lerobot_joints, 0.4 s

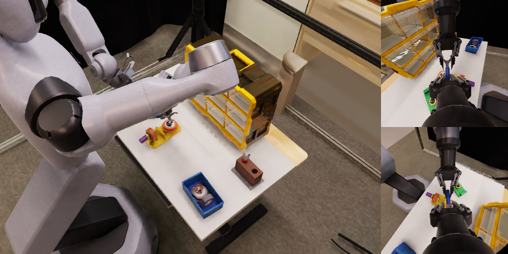R joints -138 -72 73 96 52 -6 -34, 381 32 128, -13 40 -91, 86 51 10, 33. L joints 147 41 -63 -121 -72 1 -24, 368 57 115, 40 -55 -74, -86 -50 -9, 18. Camera -55 -728 1128, 38 50 -78, 79 -61 0
{"right_j1.pos": -138.0, "right_j2.pos": -71.6, "right_j3.pos": 73.0, "right_j4.pos": 95.8, "right_j5.pos": 51.6, "right_j6.pos": -5.7, "right_j7.pos": -34.3, "right_grip.pos": 36, "left_j1.pos": 146.6, "left_j2.pos": 41.4, "left_j3.pos": -63.0, "left_j4.pos": -121.5, "left_j5.pos": -72.4, "left_j6.pos": 0.9, "left_j7.pos": -24.1, "left_grip.pos": 20}

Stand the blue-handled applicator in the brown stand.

{"right_j1.pos": -138.4, "right_j2.pos": -71.6, "right_j3.pos": 73.0, "right_j4.pos": 95.8, "right_j5.pos": 51.7, "right_j6.pos": -6.1, "right_j7.pos": -33.8, "right_grip.pos": 0, "left_j1.pos": 146.5, "left_j2.pos": 41.4, "left_j3.pos": -63.0, "left_j4.pos": -121.5, "left_j5.pos": -72.4, "left_j6.pos": 0.9, "left_j7.pos": -24.2, "left_grip.pos": 0}
